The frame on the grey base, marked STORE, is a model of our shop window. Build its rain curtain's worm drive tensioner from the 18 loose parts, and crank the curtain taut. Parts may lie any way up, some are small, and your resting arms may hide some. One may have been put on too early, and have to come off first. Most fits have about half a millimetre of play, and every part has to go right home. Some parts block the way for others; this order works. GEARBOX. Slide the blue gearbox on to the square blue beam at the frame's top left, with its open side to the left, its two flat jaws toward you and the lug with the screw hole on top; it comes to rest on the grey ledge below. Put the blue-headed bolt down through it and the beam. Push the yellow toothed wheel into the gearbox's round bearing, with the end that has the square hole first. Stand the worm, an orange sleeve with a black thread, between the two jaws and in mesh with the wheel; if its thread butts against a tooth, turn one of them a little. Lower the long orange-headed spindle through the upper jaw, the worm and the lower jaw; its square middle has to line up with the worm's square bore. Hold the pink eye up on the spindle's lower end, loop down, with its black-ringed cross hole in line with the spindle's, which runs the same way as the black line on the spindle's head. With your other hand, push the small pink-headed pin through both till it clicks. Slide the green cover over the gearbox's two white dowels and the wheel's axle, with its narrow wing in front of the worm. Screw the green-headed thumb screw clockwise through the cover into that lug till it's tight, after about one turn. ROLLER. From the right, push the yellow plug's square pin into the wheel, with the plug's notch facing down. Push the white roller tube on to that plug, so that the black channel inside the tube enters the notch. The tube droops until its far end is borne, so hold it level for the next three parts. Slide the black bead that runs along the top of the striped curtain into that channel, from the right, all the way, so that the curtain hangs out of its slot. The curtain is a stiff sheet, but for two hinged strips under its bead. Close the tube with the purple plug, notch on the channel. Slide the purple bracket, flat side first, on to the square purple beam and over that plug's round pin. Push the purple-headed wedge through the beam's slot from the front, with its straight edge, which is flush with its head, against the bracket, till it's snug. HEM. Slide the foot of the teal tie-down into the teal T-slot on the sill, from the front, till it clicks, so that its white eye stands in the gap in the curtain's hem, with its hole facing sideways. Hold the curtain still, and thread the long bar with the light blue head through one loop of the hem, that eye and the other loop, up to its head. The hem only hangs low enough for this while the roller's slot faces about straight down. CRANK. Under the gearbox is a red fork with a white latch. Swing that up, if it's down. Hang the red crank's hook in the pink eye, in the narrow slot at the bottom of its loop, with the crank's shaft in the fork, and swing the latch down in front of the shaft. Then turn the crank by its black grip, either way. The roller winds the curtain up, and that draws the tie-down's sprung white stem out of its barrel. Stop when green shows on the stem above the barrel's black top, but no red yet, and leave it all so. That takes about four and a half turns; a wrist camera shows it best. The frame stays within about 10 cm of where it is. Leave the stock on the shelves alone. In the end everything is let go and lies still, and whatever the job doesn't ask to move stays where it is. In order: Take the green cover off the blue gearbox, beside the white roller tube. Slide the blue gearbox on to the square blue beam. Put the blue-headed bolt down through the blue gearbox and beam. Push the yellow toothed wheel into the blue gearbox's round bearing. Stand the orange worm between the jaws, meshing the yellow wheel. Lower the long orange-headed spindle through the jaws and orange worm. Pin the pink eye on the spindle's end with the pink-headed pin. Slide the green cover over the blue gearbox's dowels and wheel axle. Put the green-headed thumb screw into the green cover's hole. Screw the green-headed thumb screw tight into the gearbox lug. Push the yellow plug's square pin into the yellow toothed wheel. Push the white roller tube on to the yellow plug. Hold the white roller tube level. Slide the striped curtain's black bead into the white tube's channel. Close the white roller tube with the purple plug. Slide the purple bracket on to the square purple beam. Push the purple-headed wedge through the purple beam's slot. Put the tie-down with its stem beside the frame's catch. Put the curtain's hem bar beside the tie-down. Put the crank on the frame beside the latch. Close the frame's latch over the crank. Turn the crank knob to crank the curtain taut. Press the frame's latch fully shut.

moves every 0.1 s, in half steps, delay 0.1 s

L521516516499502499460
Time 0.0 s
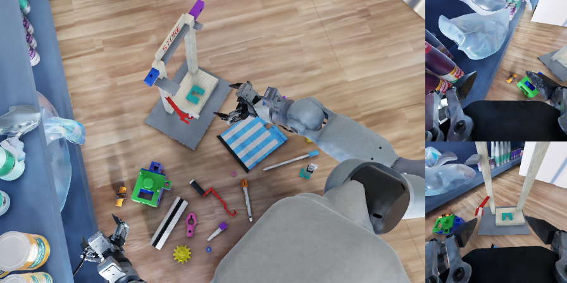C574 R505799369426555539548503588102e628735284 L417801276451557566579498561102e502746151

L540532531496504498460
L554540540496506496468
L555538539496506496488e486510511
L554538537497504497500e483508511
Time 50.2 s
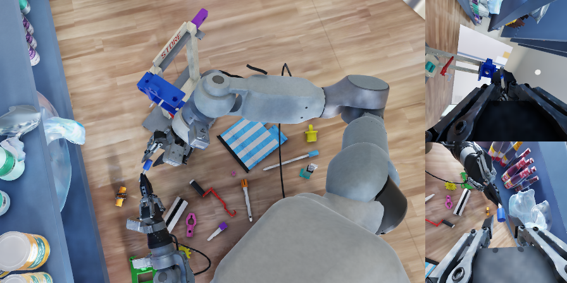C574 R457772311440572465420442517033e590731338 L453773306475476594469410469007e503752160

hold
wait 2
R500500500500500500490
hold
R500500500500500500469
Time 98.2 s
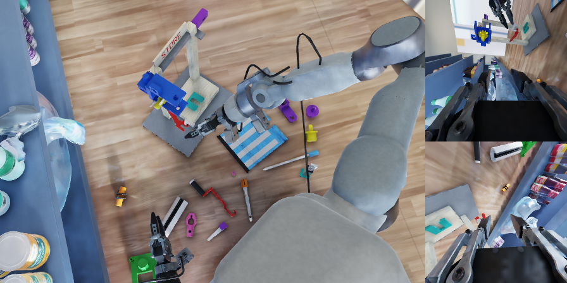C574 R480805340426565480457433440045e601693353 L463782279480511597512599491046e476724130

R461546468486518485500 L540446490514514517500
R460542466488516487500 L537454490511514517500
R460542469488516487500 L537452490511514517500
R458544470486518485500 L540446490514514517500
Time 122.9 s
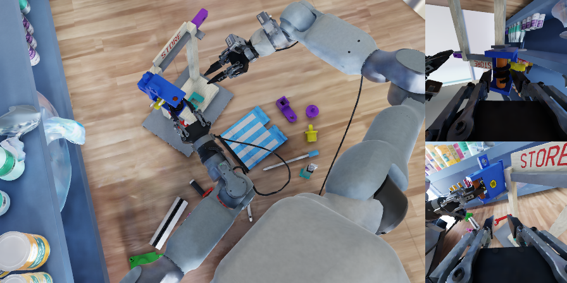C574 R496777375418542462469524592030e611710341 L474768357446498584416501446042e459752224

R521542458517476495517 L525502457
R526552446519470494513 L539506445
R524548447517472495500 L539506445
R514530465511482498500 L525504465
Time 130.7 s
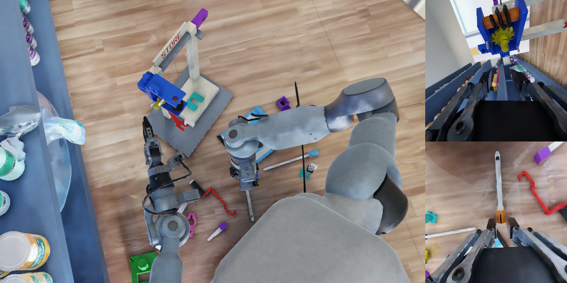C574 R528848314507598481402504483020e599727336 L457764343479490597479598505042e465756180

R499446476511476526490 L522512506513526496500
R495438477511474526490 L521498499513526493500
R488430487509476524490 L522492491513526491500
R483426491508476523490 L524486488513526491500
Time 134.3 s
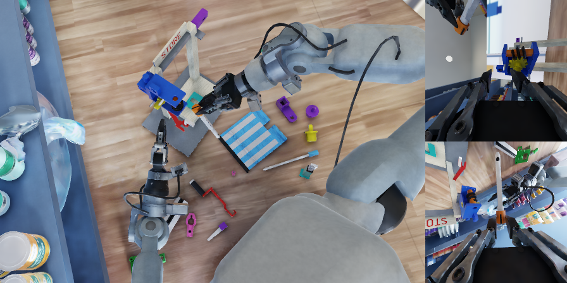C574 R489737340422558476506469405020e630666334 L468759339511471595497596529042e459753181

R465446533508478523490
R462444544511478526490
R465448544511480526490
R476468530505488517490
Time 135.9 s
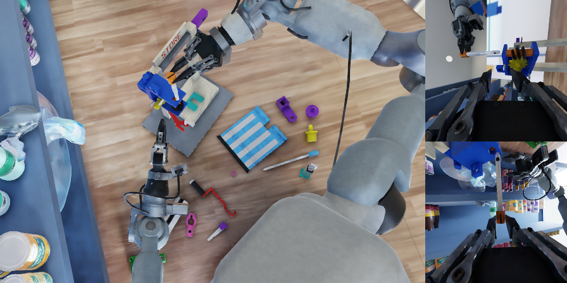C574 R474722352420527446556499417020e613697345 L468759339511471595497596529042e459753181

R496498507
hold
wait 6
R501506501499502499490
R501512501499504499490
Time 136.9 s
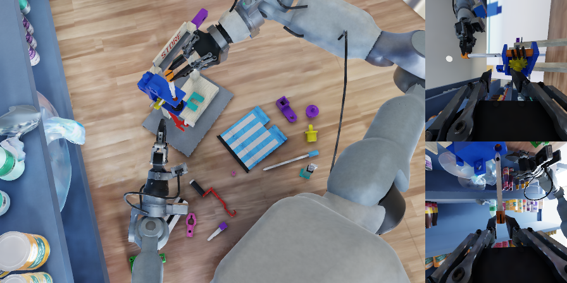C574 R474722353420526446556500417020e611699346 L468759339511471595497596529042e459753181

R501516501
R500514497
R500512497
R501512499
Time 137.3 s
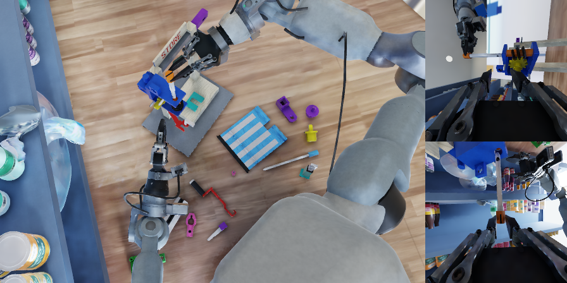C574 R474724353419526447555499416020e612699345 L468759339511471595497596529042e459753181

R501514499
R500514500
R500514500
R500514500
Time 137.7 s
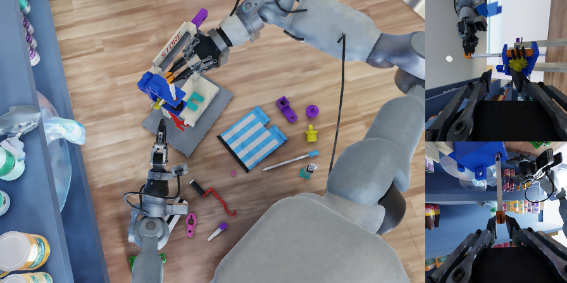C574 R474726353419526447555499416020e611699345 L468759339511471595497596529042e459753181

R501514499
R501514499
R501510501
R501506501
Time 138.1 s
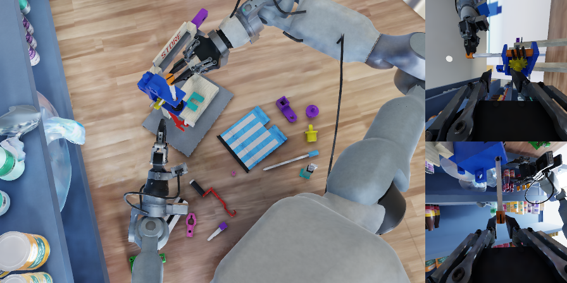C574 R474728353419526447555499416020e611700345 L468759339511471595497596529042e459753181

R500504500
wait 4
R501522499
R501540499501502499490
R501532499
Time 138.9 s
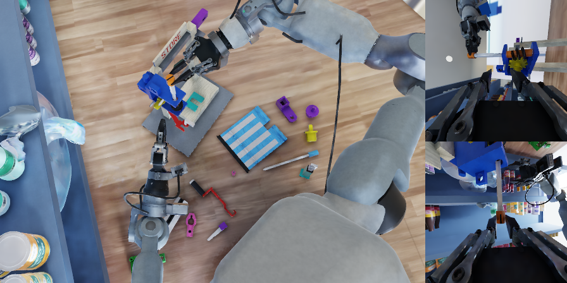C574 R474732353419527448554500416020e611701345 L468759339511471595497596529042e459753181

R501526499
R499526501
R500532500
R500518500
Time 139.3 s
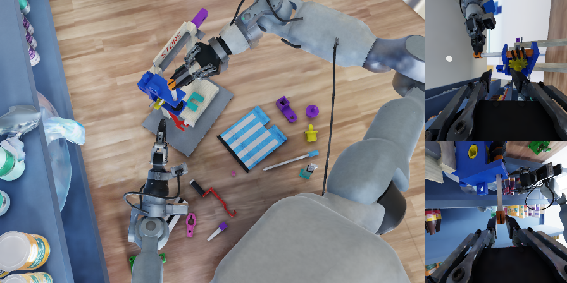C574 R474737353419527448554500416020e611702345 L468759339511471595497596529042e459753181

R500510500
R499508501
R499510501
R500510500
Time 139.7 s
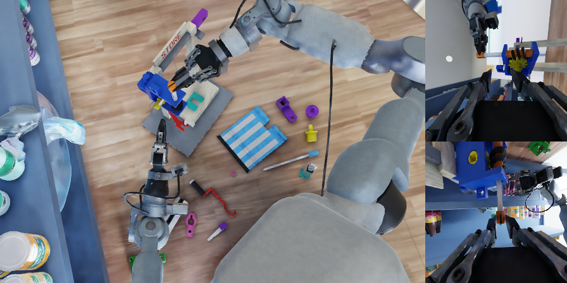C574 R474739353419527448554499416020e611703345 L468759339511471595497596529042e459753181

R500510500
R500510500
R500510500
R501514501
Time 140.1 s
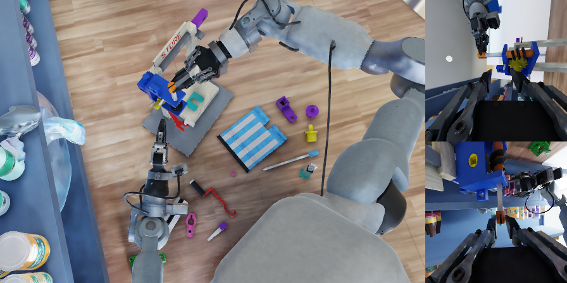C574 R474740353419527448554500416020e610704345 L468759339511471595497596529042e459753181

R501516501
R501520501
R503520503
R503518503
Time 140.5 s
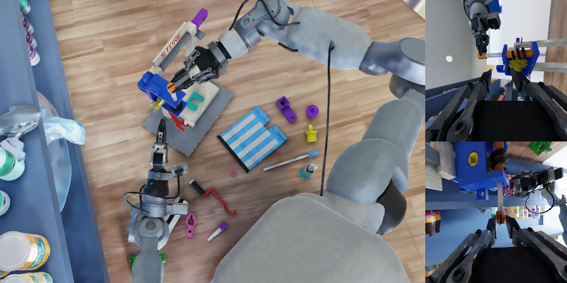C574 R473740353419526447555500416020e610704344 L468759339511471595497596529042e459753181

R506518503
R506518503
R506518503
R506518503
R506518503
R506518503
R506518503
R506518503
R506518503
R506518503
R506518503
R504520502500504500490
R503520500498504504490
R504520502
R504520502
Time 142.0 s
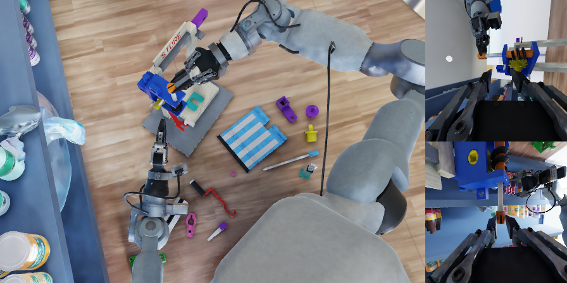C574 R473740353417522448554502416020e611704344 L468759339511471595497596529042e459753181

R504520502
R504520502
R504520502
R504520502
R504520502
R504520502
R504520502
R504520502
R504520502
R504520502
R504520502
R504502502499502501490
R504484502497502506490
R503488500
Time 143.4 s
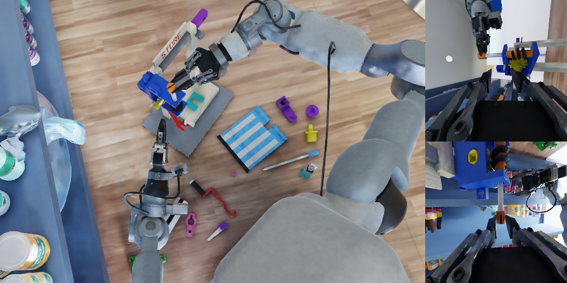C574 R474740353417521449553502415020e611704344 L468759339511471595497596529042e459753181

R500494500
R501502499
R500504500
hold
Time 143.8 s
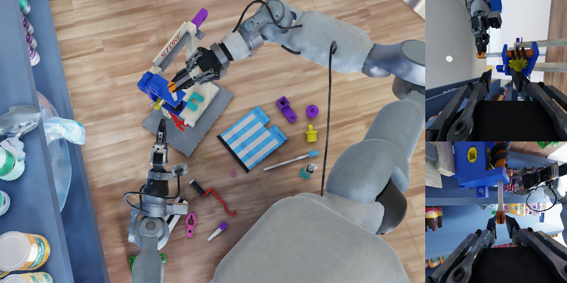C574 R474739353416520449553502415020e611704344 L468759339511471595497596529042e459753181

hold
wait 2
R500500500497500500490
R500498503494500500490
R501500501499500501490
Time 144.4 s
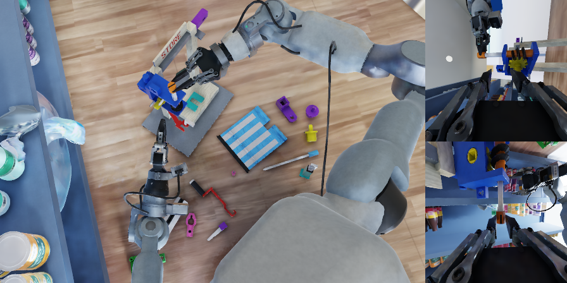C574 R474739353417519448553501415020e611705343 L468759339511471595497596529042e459753181

R504500499504500504490
R502500496506502500490
R497500494506502497490
R494498497502500496490
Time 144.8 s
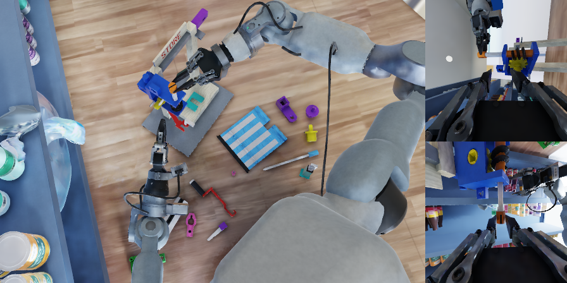C574 R474740353416520450552504415020e612704343 L468759339511471595497596529042e459753181

R494500503496500496490
R497500506494500500490
R501502507494500503490
R506504503498500504490
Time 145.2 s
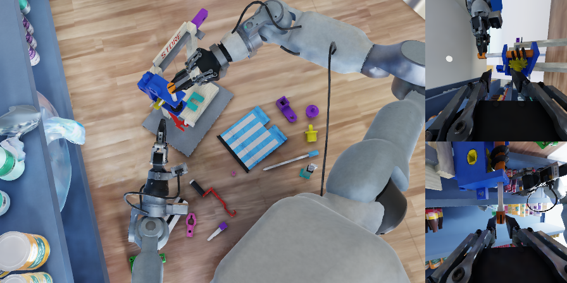C574 R473740353416519449553501415020e611705343 L468759339511471595497596529042e459753181

R507506499503500506490
R503510497506500500490
R499510496506500495490
R497508497500500497490
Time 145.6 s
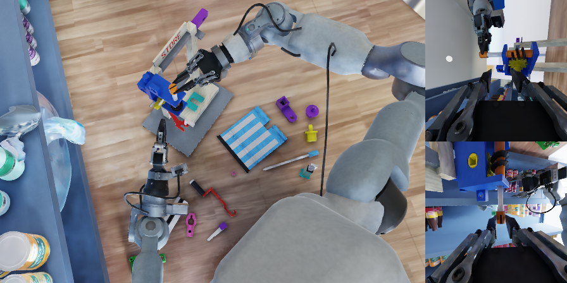C574 R474742353416521449553503415020e611705343 L468759339511471595497596529042e459753181

R497506503
R498506504
hold
hold
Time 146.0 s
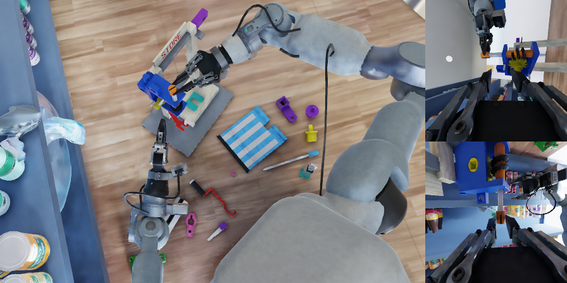C574 R474743353416520449553503415020e611706343 L468759339511471595497596529042e459753181

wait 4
R500514500
R501530501
R501540501
R500536503
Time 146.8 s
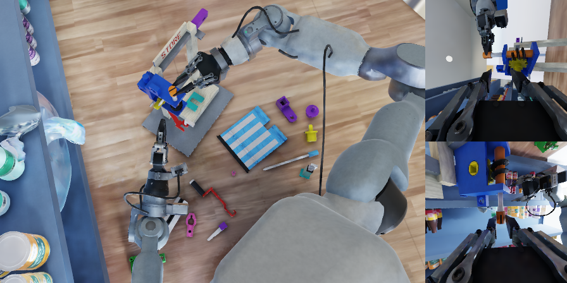C574 R474747353417520449553503415020e610707343 L468759339511471595497596529042e459753181

R500528503
R501516501
R503514503
R501516501
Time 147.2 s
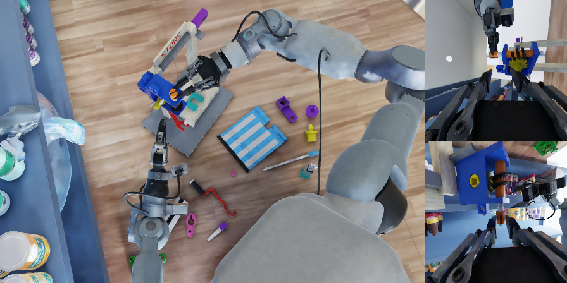C574 R474750353417520449553503415020e609709343 L468759339511471595497596529042e459753181

R500520503
R500520503
R501518501
R501516501
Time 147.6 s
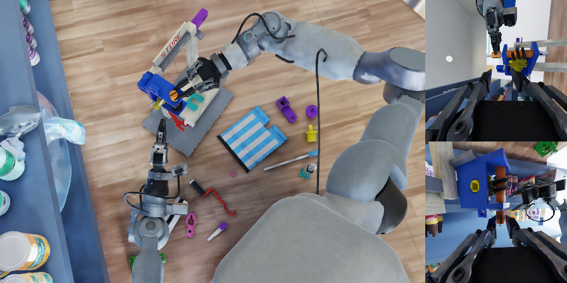C574 R474752353417519448553503415020e608710343 L468759339511471595497596529042e459753181

R501514501
R500514503
R500514503
R501514501
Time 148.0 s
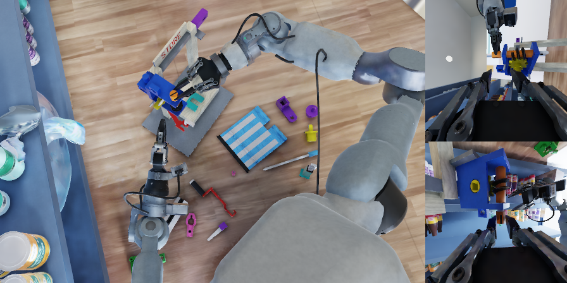C574 R474753353417520448553503415020e608711343 L468759339511471595497596529042e459753181

R501508501
hold
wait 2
R500500503500512500490
R500500503499524501490
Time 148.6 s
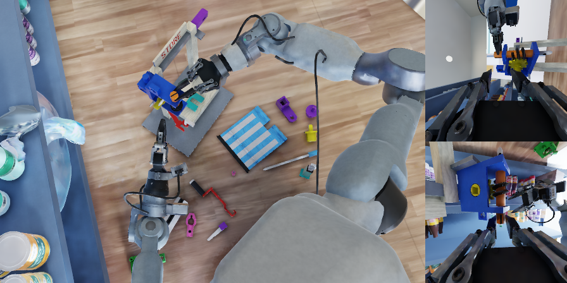C574 R474754353415520451550503414020e610709342 L468759339511471595497596529042e459753181

R499500501499530501490
R500500500500530500490
R500500500500530500490
R500500500500530500490
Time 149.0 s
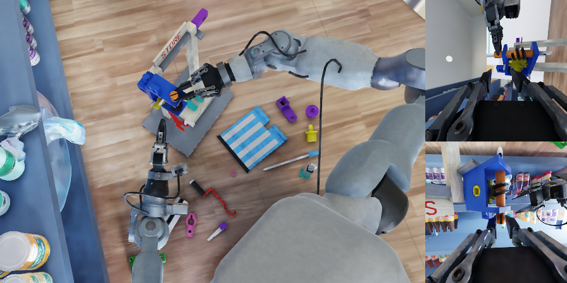C574 R474754353407519470531503405020e618702339 L468759339511471595497596529042e459753181

R500500500500530500490
R500500500500530500490
R500500500500518500490
hold
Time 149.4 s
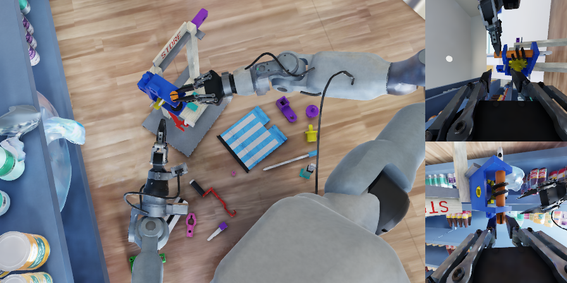C574 R474754354403519487513503401020e622697338 L468759339511471595497596529042e459753181

hold
hold
R499500501499500499514
R499500501499500499512
R500498500500500500510
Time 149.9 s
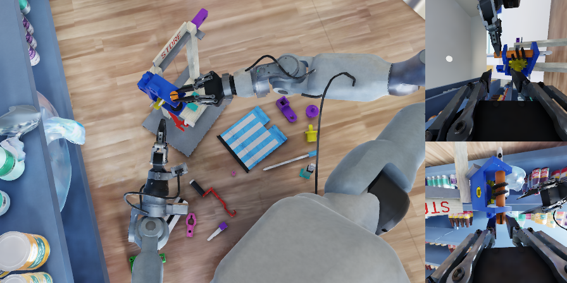C574 R474755354403520488513503401028e623696338 L468759339511471595497596529042e459753181

R499494499
hold
hold
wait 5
R524494502500500500511 L507510496486496494500
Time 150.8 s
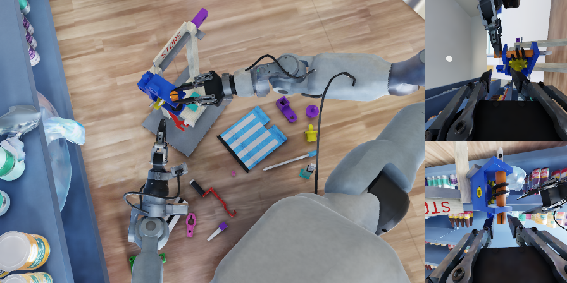C574 R474754354403519488513503401030e623694338 L468759339511471595497596529042e459753180

R549490506500500500511 L512518492474490486500
R563492509500500497508 L522512482471488481500
R562494505 L523510481471490481500
R561486492505512490500 L521512475471490481500
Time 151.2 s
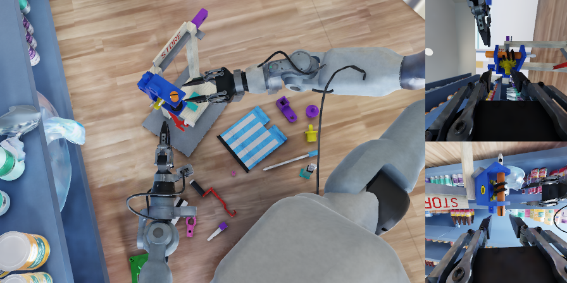C574 R484750356402519488513503401040e625680338 L471765337501493600507599507042e462753174

R559482481509524480500 L516514474469488482500
R555492454508524476500 L518518469471490481500
R554514441506524475500 L518518467472490479500
R553538442506522475500 L514522465475490482500
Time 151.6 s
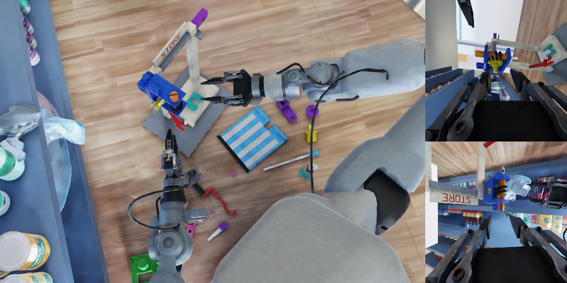C574 R495749353406533509494511401040e624657337 L473771332494516599521597486042e466752168

R547546445505518476500 L514518465478492482500
R537542457502514482500 L508516471482492487500
R531544463501512483500 L505514470486494485500
R532556464502512482500 L507520463485494481500
